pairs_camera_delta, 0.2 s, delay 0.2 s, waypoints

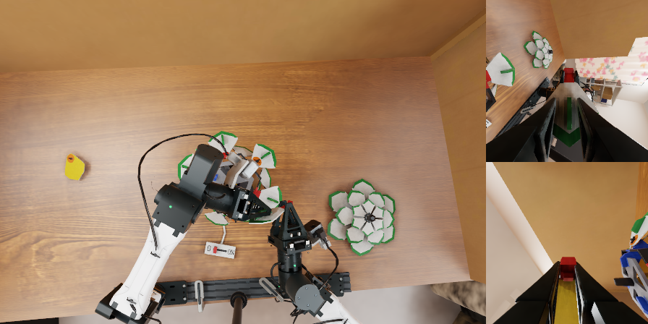R 104 110 781, -6 -99 -10, -37 -7 93, 19. L 45 107 762, 89 28 37, 36 8 -93, 30. Camera 1115, 1 -12 -99

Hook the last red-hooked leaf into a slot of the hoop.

R: position x=-3 y=+3 z=+4 rotation rx=+0.5 ry=+0.3 rz=-1.4 grip=-19 | L: position x=+1 y=+2 z=-2 rotation rx=+0.2 ry=-1.3 rz=-0.3 grip=-1
